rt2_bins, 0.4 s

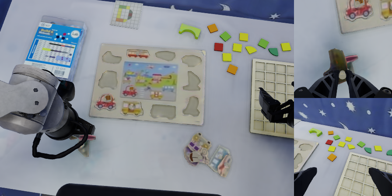R 353 -297 132, 77 24 -59, 27 -96 -3, 82. L 232 187 75, 3 -10 -99, -19 -98 9, 10. Camera 81 -4 794, 33 2 -94, 7 -100 0

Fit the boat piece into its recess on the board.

0 128 128 128 128 128 128 0 160 121 138 134 124 70 255
